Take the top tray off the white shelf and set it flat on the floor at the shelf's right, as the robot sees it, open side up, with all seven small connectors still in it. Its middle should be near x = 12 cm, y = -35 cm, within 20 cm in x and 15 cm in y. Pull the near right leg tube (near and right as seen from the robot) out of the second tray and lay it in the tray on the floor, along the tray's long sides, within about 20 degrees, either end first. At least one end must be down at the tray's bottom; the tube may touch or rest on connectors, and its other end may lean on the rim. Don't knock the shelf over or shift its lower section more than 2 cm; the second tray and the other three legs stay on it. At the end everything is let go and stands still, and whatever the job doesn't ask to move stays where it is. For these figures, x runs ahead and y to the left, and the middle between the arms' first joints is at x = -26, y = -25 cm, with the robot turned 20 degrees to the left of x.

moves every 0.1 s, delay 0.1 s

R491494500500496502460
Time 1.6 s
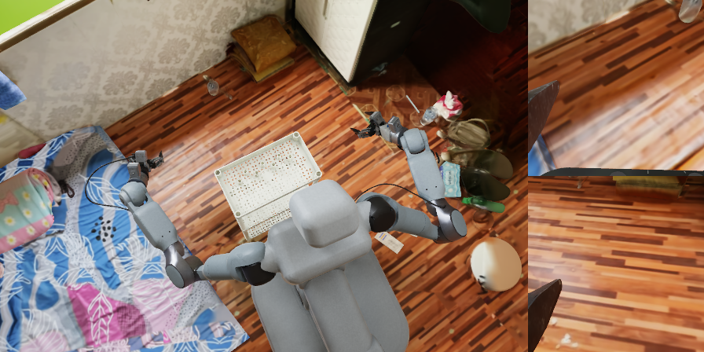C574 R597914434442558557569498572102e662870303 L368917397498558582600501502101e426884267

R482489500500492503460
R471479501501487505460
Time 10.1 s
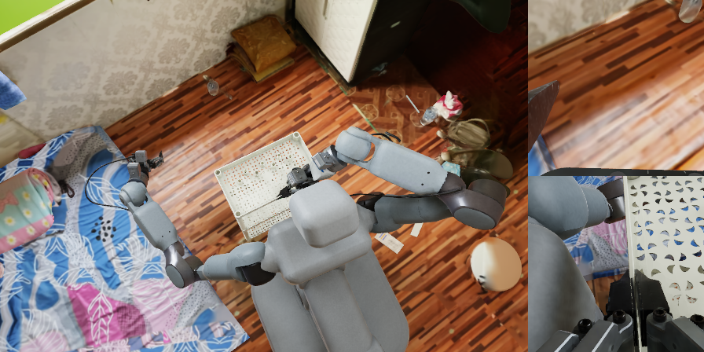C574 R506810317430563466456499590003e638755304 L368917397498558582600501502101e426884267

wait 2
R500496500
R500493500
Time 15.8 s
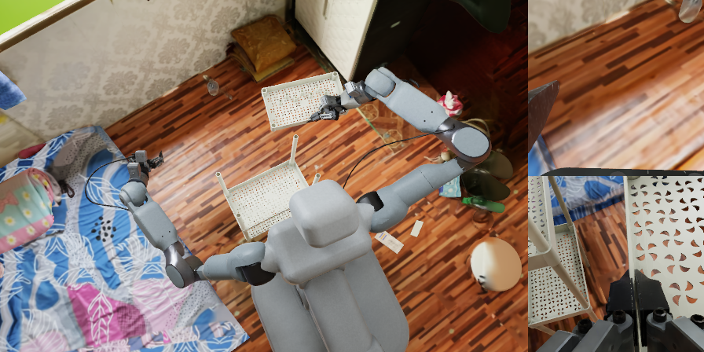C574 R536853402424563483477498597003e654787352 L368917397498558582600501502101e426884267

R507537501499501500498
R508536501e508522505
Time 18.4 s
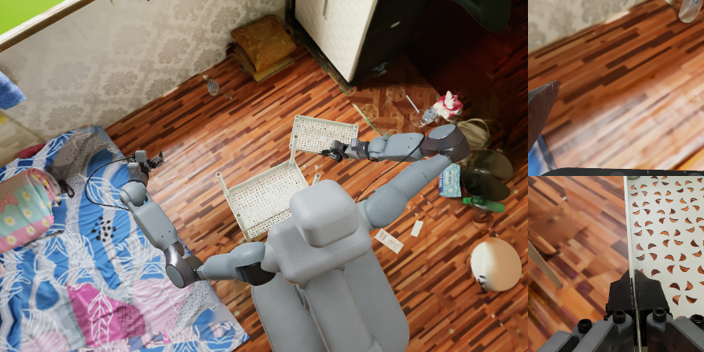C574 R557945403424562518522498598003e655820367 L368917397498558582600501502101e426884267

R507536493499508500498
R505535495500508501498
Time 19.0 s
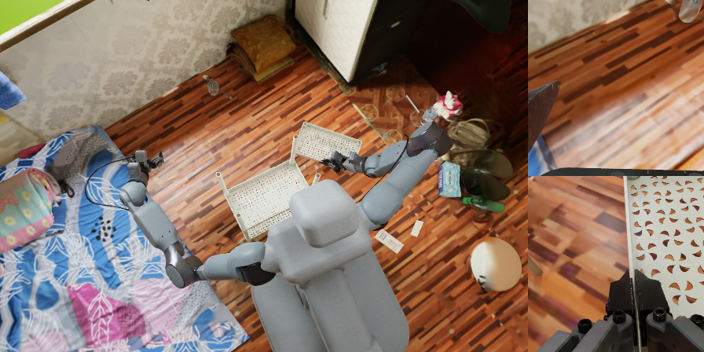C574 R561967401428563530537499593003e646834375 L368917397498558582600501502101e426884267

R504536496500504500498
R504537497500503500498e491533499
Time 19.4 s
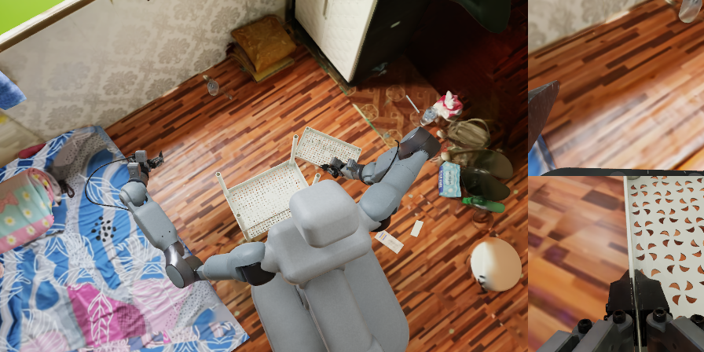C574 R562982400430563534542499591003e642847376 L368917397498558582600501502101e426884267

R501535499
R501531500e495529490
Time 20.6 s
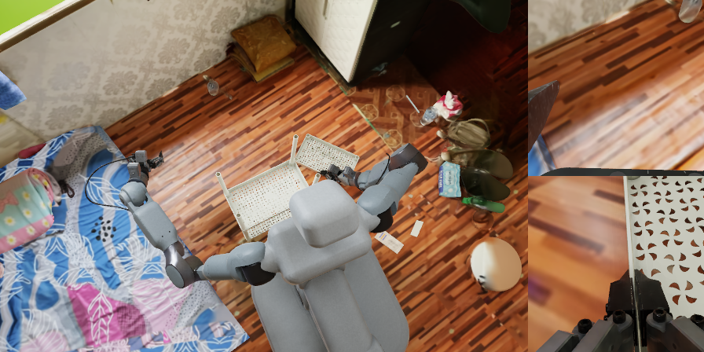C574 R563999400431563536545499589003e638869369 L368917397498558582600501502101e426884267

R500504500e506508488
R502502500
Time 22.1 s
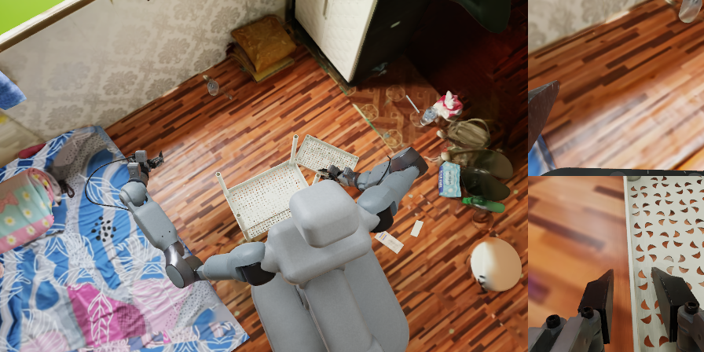C574 R563999400431563536545499589034e640870366 L368917397498558582600501502101e426884267

R499459499500500501500e530471490
R496447495500499503500
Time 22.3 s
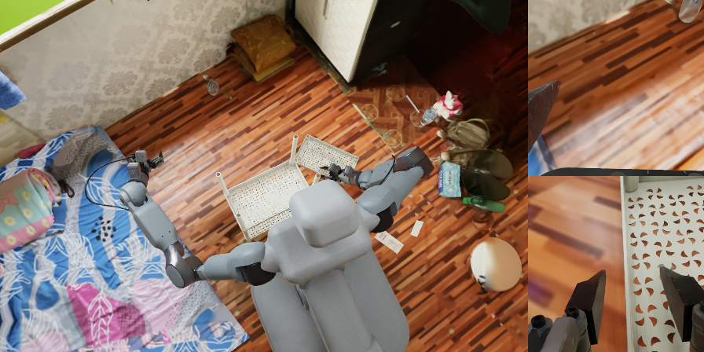C574 R564999400431563536545498589041e644865365 L368917397498558582600501502101e426884267

R493441491500496504500
R491441488500494505500
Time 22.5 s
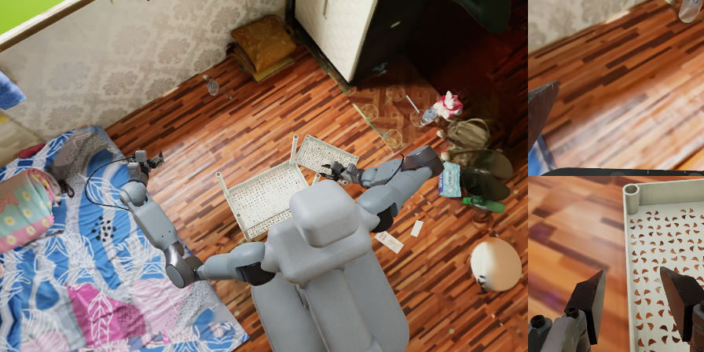C574 R564988399430562535543498590041e651857363 L368917397498558582600501502101e426884267

R491443484500492506500
R491444481500490507500e523468480
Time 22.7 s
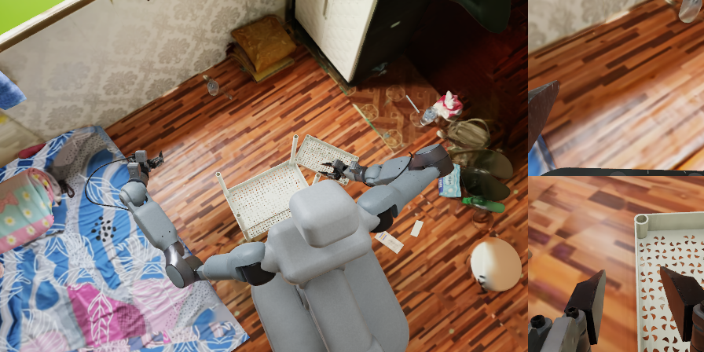C574 R563976397426560532539500592041e656849361 L368917397498558582600501502101e426884267

R491444479499489508500e521471479
R492446478499489508500
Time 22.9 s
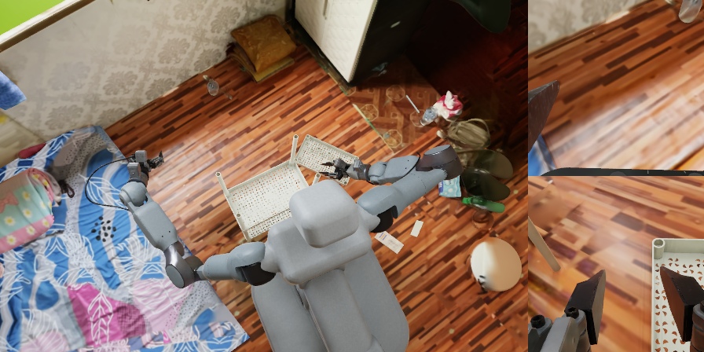C574 R562965392421556525532502595041e660843357 L368917397498558582600501502101e426884267

R492446477500489509500
R491445477500488509500
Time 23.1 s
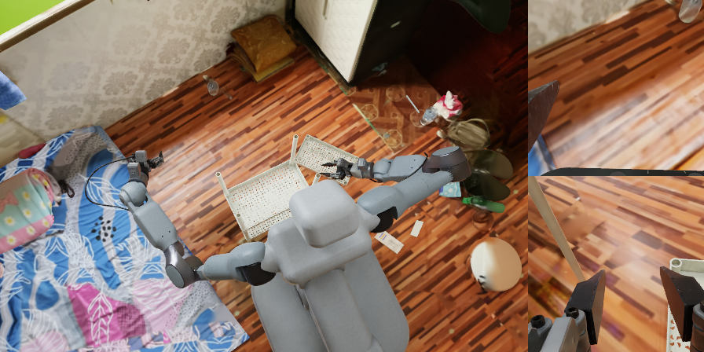C574 R561954388416551518524504597041e663837353 L368917397498558582600501502101e426884267

R492446477500488508500
R492446478500489508500
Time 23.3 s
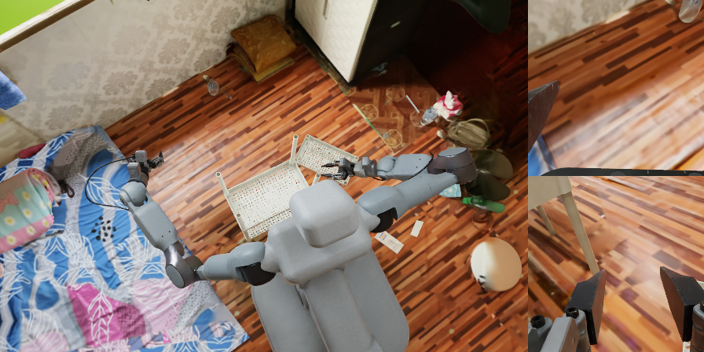C574 R559943383412547511515505599041e666831350 L368917397498558582600501502101e426884267

R492446478499489507500
R491445478500489507500
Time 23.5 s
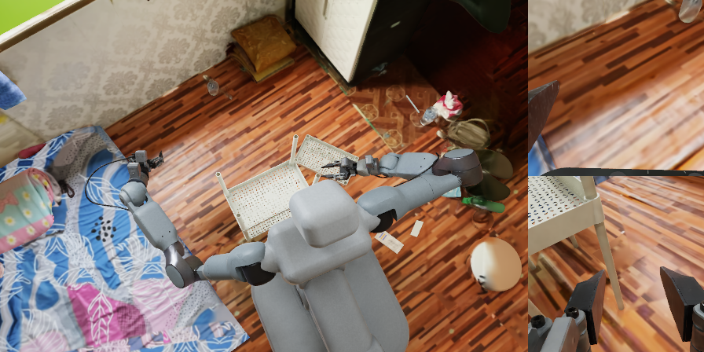C574 R558933378409542503506506600041e668826347 L368917397498558582600501502101e426884267

R491445479501490507500
R492445478500490507500
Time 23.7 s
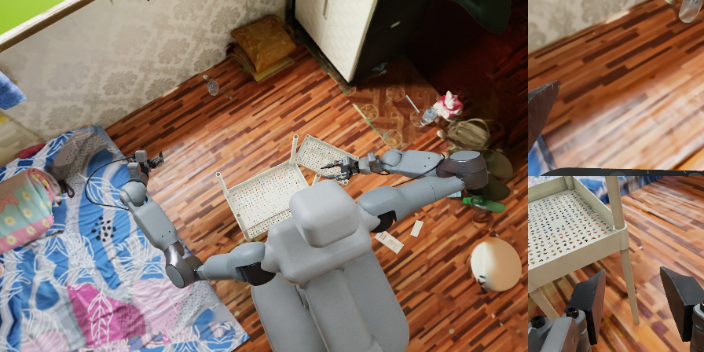C574 R557922373408538496498507600041e669821343 L368917397498558582600501502101e426884267

R492445478501490508500
R493445478501489508500
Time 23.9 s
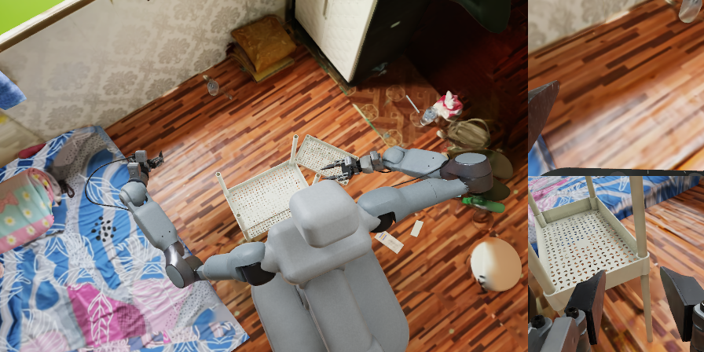C574 R556911368406533489491506599041e670817339 L368917397498558582600501502101e426884267

R494446476501488509500e500481490
R495447478501488510500e499484493
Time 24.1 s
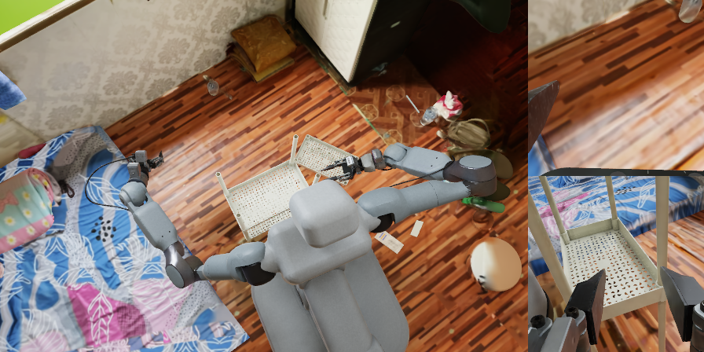C574 R555899364406527481482505598041e671814336 L368917397498558582600501502101e426884267

R496448475499487510500
R497447475499486510500
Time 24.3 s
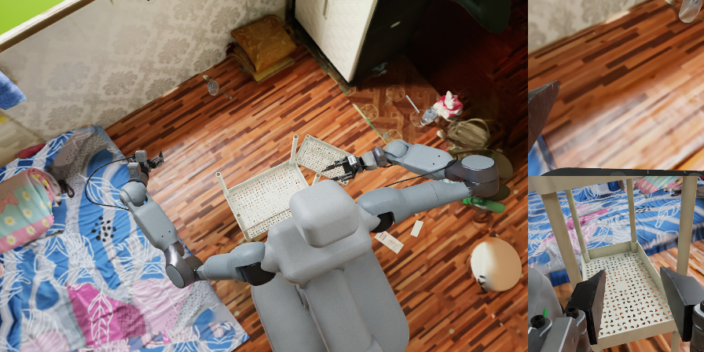C574 R554888359406521473473504596041e671811334 L368917397498558582600501502101e426884267

R496447476499486510500
R495447477498487510500
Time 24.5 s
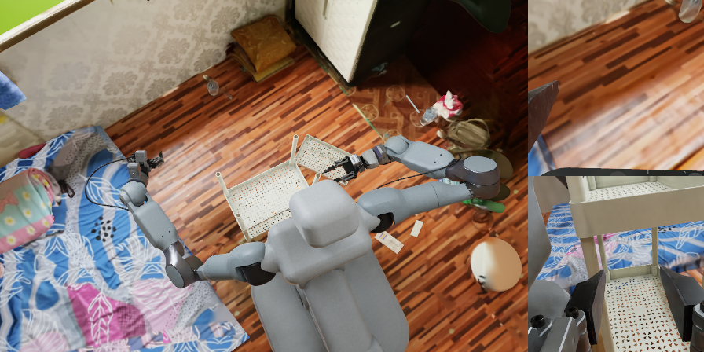C574 R554877353408513463463502593041e671810333 L368917397498558582600501502101e426884267

R493448477498488509500
R491448478498489508500
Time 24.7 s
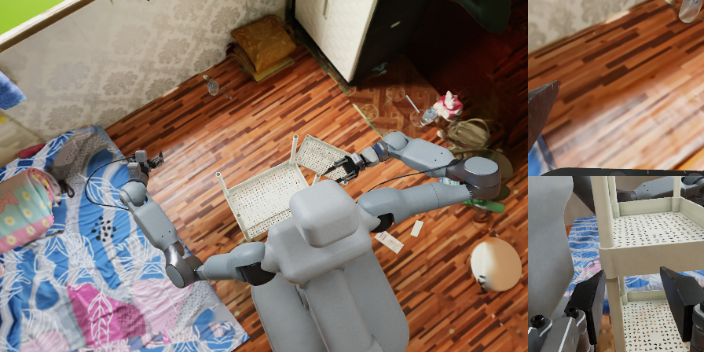C574 R553867349411506455455501589041e671810332 L368917397498558582600501502101e426884267

R490457483499493506500
R491466487500497503500
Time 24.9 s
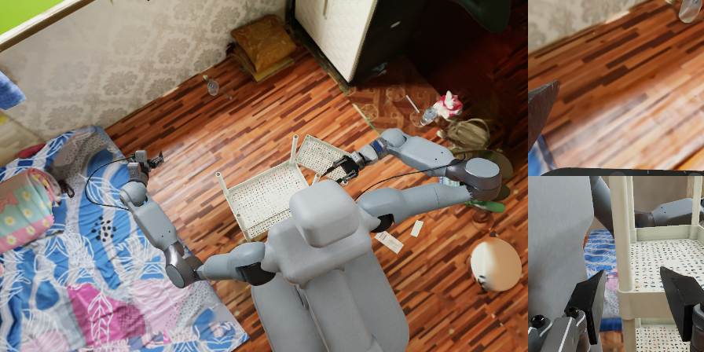C574 R551857345414501449449500586041e671810331 L368917397498558582600501502101e426884267

R495482493
R498494497
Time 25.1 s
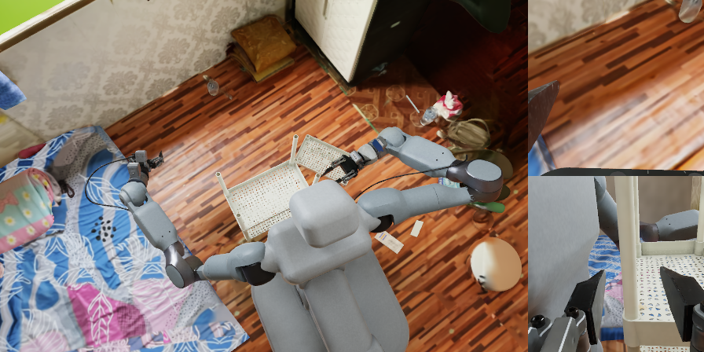C574 R549851343415500448448500585041e671809330 L368917397498558582600501502101e426884267

hold
hold
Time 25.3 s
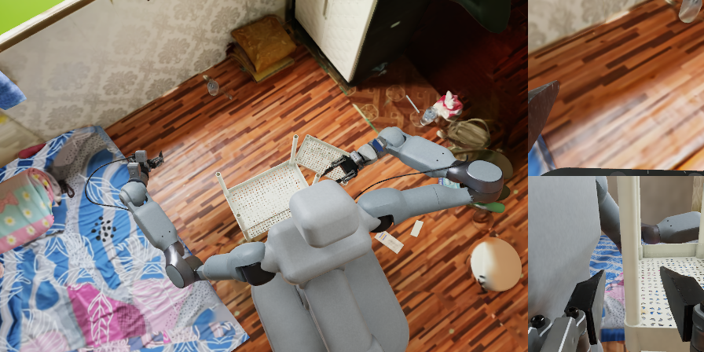C574 R549850343415500448448499585041e671809329 L368917397498558582600501502101e426884267

R493493495
R486487491
R482482487
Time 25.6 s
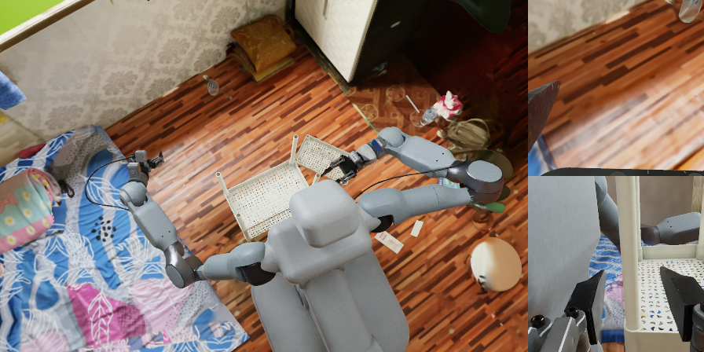C574 R547849342415500448448500585041e672809329 L368917397498558582600501502101e426884267

R481481486
R482482487
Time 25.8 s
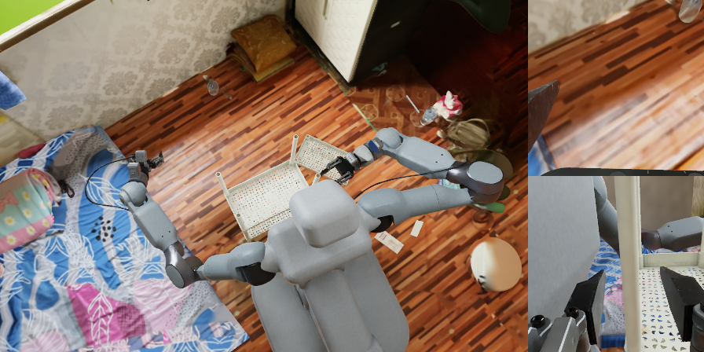C574 R543845339415500448448500585041e672809329 L368917397498558582600501502101e426884267

R484484488
R491491493
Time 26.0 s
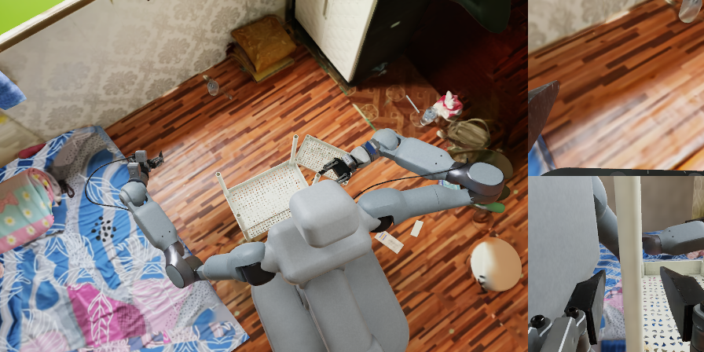C574 R540842337415500448448500585041e672810329 L368917397498558582600501502101e426884267

R497497496
hold
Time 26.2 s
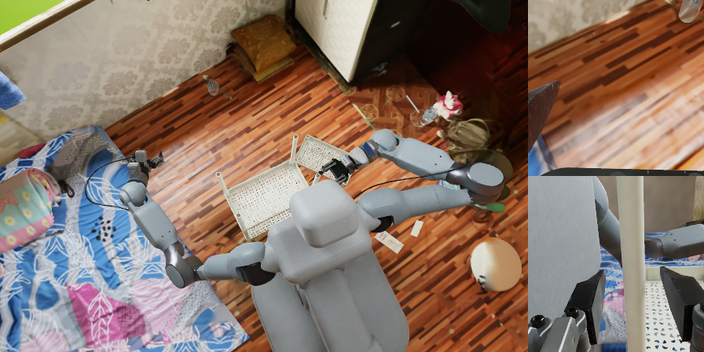C574 R538841336415500448448499585041e672810329 L368917397498558582600501502101e426884267

hold
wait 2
R500500500499499500460
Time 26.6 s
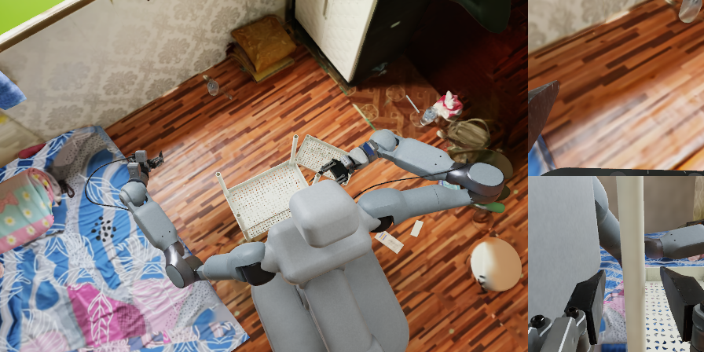C574 R538841336415500448448499585041e672810329 L368917397498558582600501502101e426884267

R500500500499499500460
R501500501500500500470
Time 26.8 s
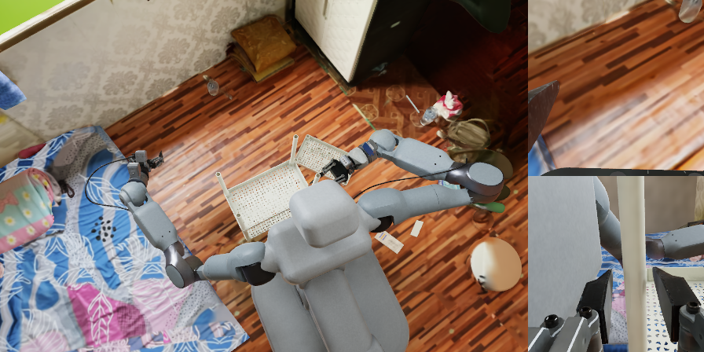C574 R538841335415500447447500585023e672810329 L368917397498558582600501502101e426884267

R501500501500500500486
R501500501500500500486
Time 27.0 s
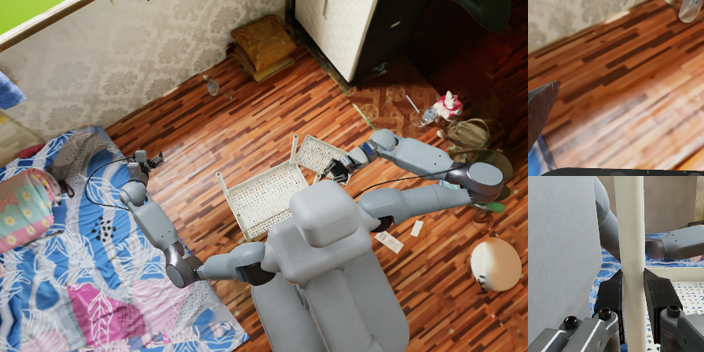C574 R538841335415500447447500585015e672811329 L368917397498558582600501502101e426884267

R500500501500500500486
R500493500
R500486500
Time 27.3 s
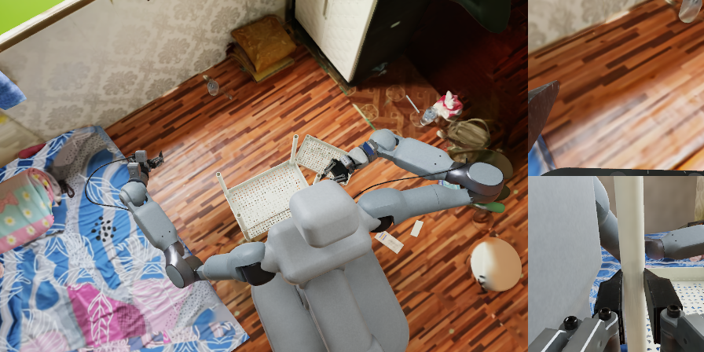C574 R538840336415499447447500585015e672810329 L368917397498558582600501502101e426884267

R500479499
R500475499
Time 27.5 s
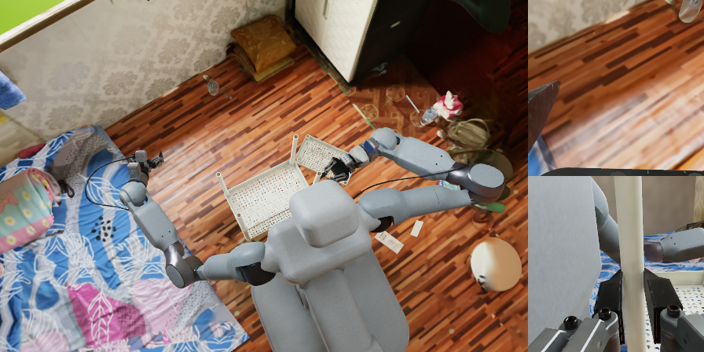C574 R538837336415499447447500585015e672810328 L368917397498558582600501502101e426884267

R500484498
R500495498
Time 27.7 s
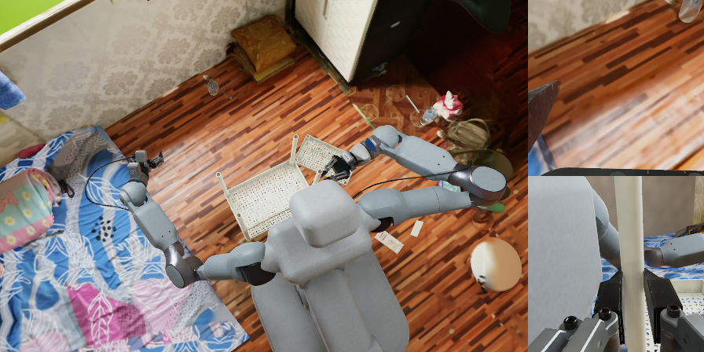C574 R538832336415499447447500585015e672809326 L368917397498558582600501502101e426884267

R500500498
hold
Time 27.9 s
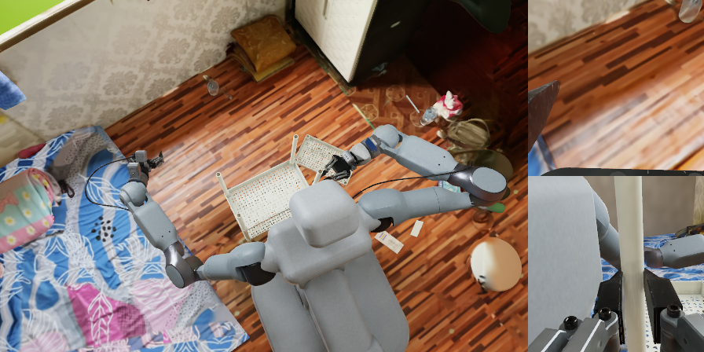C574 R538832336415500447447500585015e672809325 L368917397498558582600501502101e426884267

hold
R505505502503503499490
R509511506506506498490
R514520510508511496490
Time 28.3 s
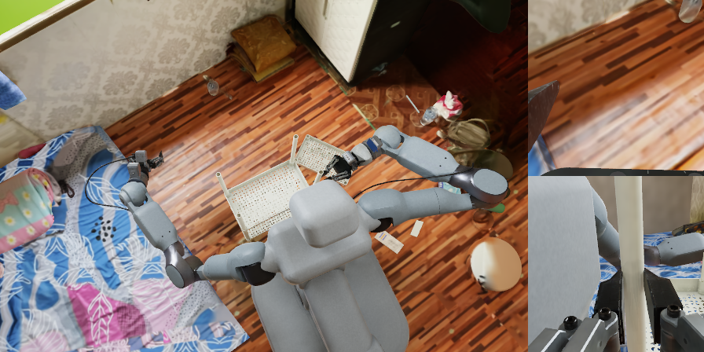C574 R540833337414502450450498586015e672807322 L368917397498558582600501502101e426884267

R516526512509514496490
R515529513508514495490
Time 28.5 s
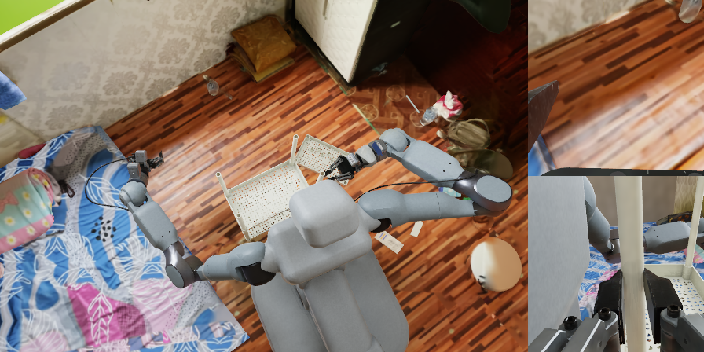C574 R543838339410507458457493590015e671802314 L368917397498558582600501502101e426884267

R514529512507514495490
R513530512505513496490
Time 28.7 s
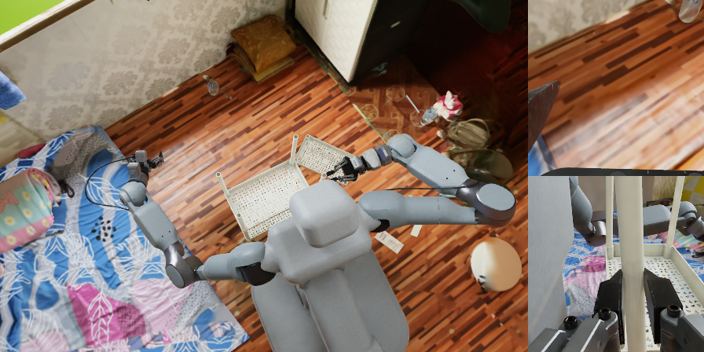C574 R546844342406513468466488593015e670797306 L368917397498558582600501502101e426884267

R512532511504511497490
R511531511503510497490e499503485
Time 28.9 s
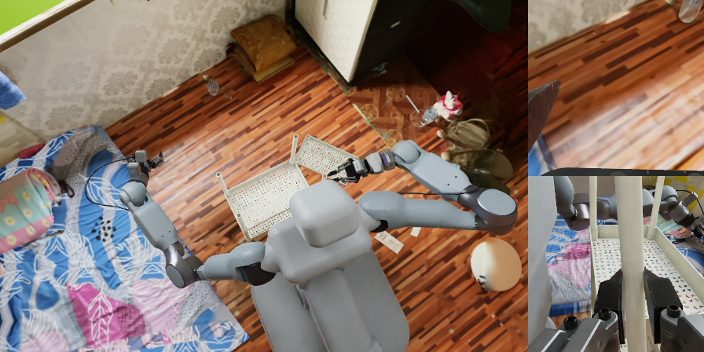C574 R548850345404517477474485595015e668793301 L368917397498558582600501502101e426884267

R510531512502509498490e503512489
R509531513502508499490
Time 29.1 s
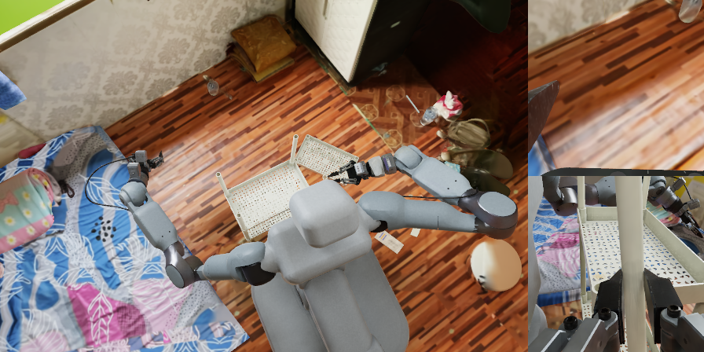C574 R550857347403520483480483596015e668794299 L368917397498558582600501502101e426884267

R509531514501507499490
R508531514501506499490
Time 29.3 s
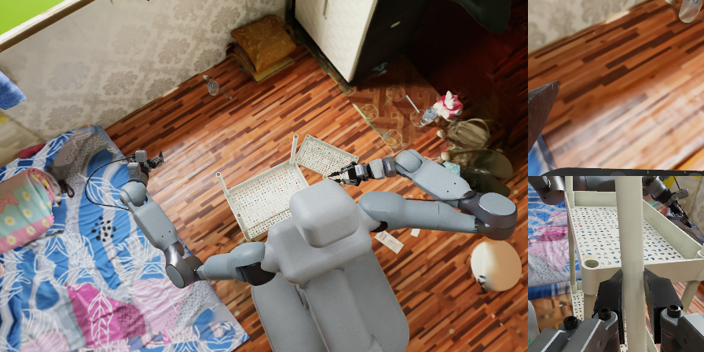C574 R552863349403521489485481597015e669796299 L368917397498558582600501502101e426884267

R508533514500505500490e508523507
R508533513500505500490e509526506
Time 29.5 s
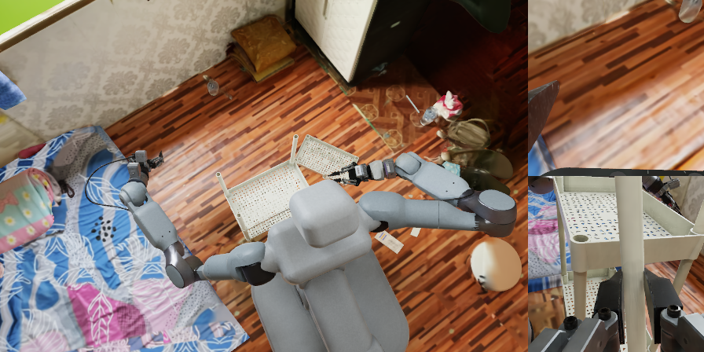C574 R553870352403522492488481597015e670798302 L368917397498558582600501502101e426884267

R508533515500505499490
R507533515499504499490
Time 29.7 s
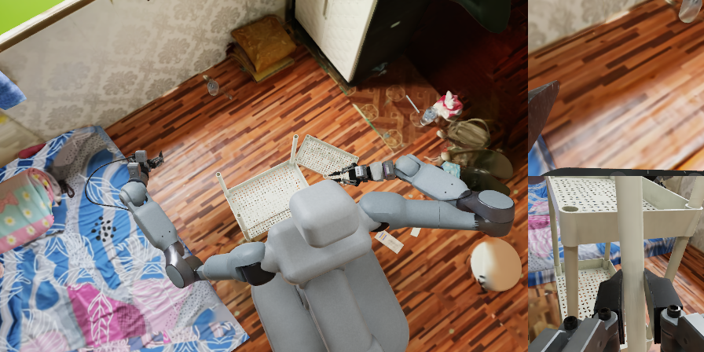C574 R555877354403522496491480598015e672803303 L368917397498558582600501502101e426884267

R507533515499503498490
R507533515500503497490e505519515
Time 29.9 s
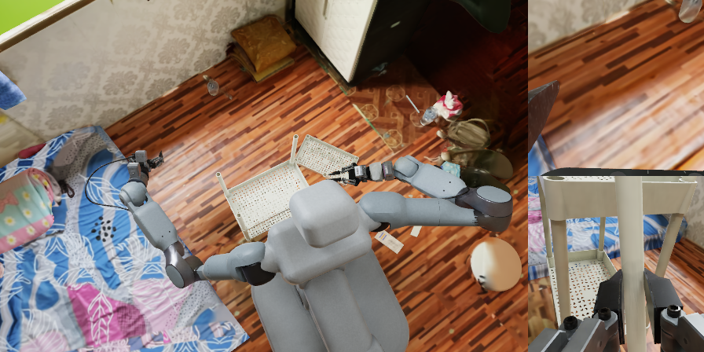C574 R556883357403523498493481598015e673806307 L368917397498558582600501502101e426884267

R507533515500503497490e504520513
R507533516499504497490
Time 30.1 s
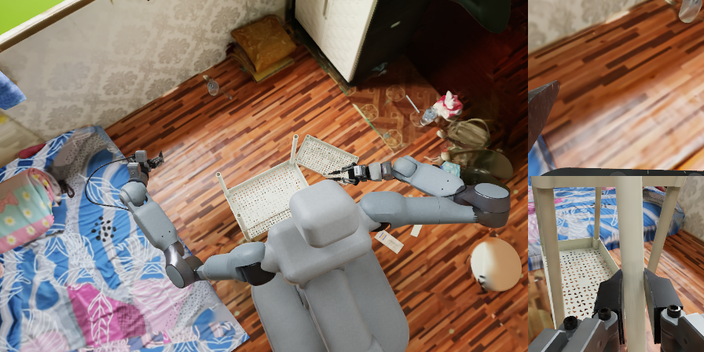C574 R557889360403525499495481598015e673809311 L368917397498558582600501502101e426884267

R507534516499504496490
R507535516499504495490
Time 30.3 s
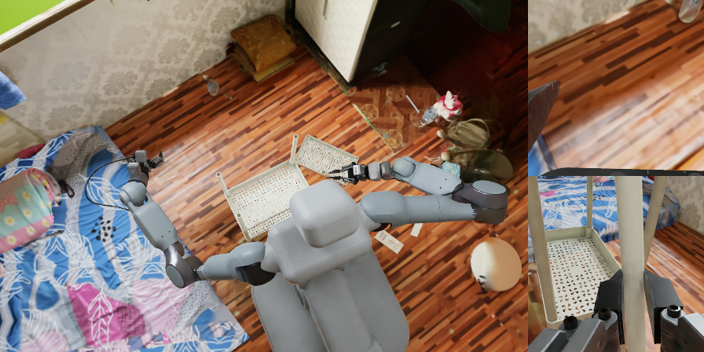C574 R558896363404527502497481598015e674812314 L368917397498558582600501502101e426884267

R506534516498504494490
R507534517498504493490
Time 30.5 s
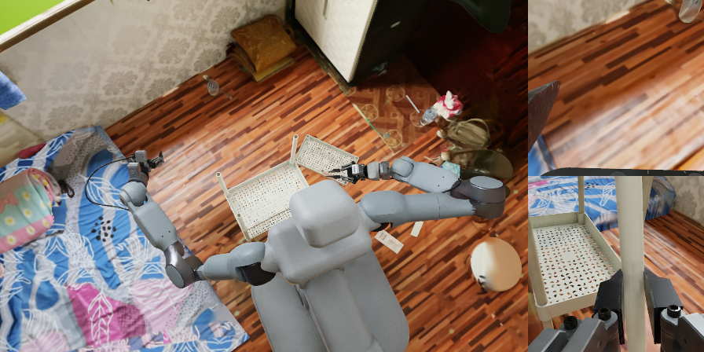C574 R559903366405531504499482598015e674814319 L368917397498558582600501502101e426884267

R507533517498505492490
R506532517498505491490
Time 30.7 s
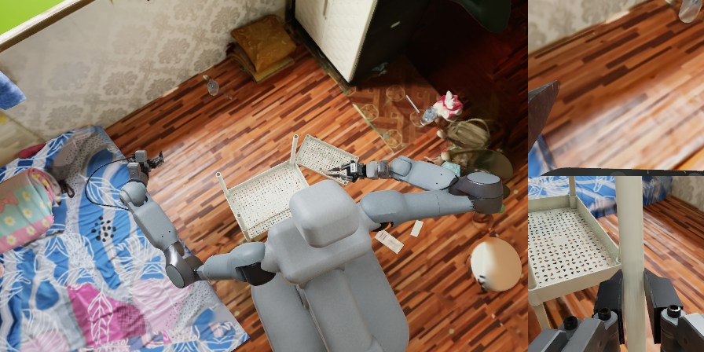C574 R560909370407536507501484599015e674816322 L368917397498558582600501502101e426884267

R505531517498505490490
R505531518498506489490
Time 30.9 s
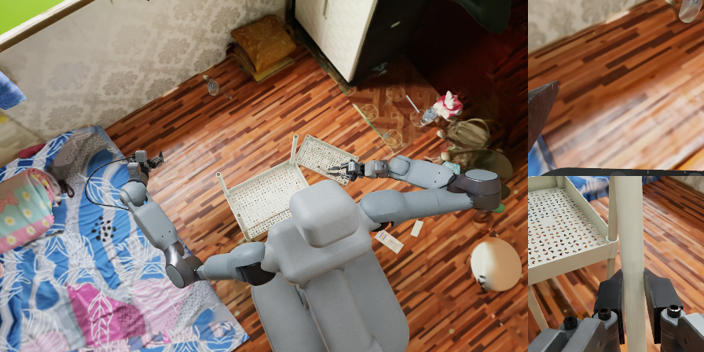C574 R561916373410542510504485599015e673817325 L368917397498558582600501502101e426884267

R506531518498507487490
R505530518497507487490
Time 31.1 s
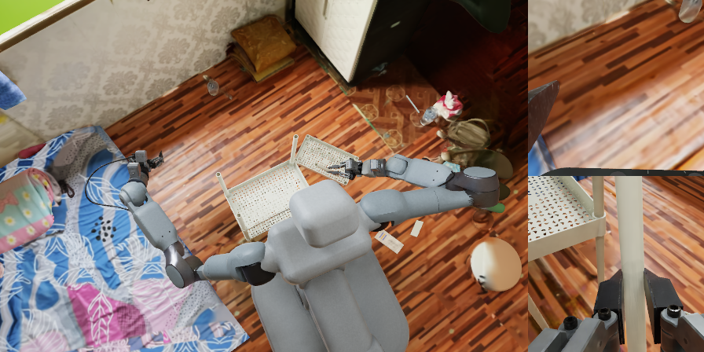C574 R563923377415551514508487599015e673818328 L368917397498558582600501502101e426884267

R502527519497507487490
R502527520496507486490
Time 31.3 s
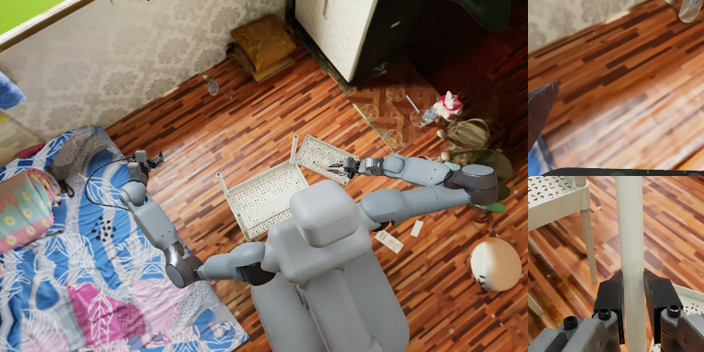C574 R564930381421559517512488599015e673819330 L368917397498558582600501502101e426884267

R502527519496507485490
R502527520496507485490
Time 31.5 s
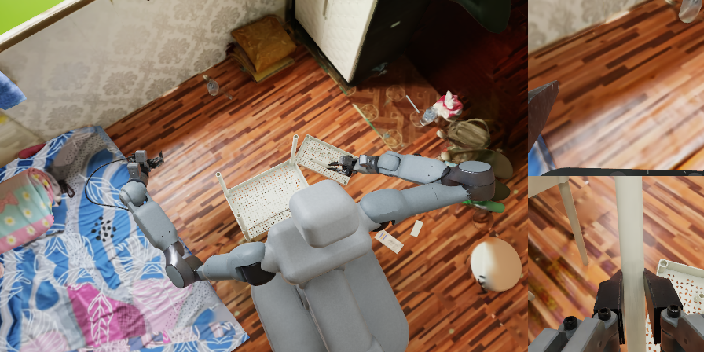C574 R566936385430568519516490598015e672821334 L368917397498558582600501502101e426884267

R501527519495507485490
R502527520495507484490
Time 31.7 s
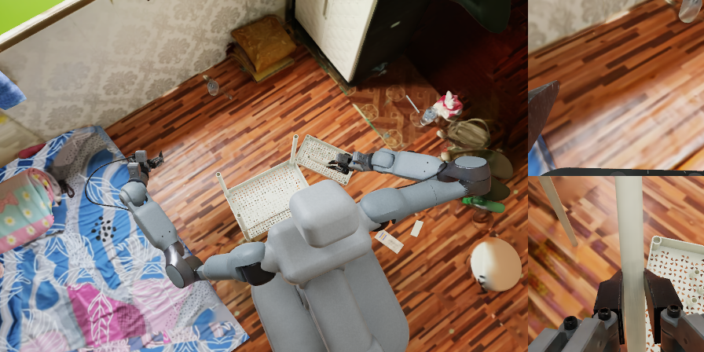C574 R566942389439577520521491597015e670823340 L368917397498558582600501502101e426884267

R503528520494507484490
R503528521494507484490
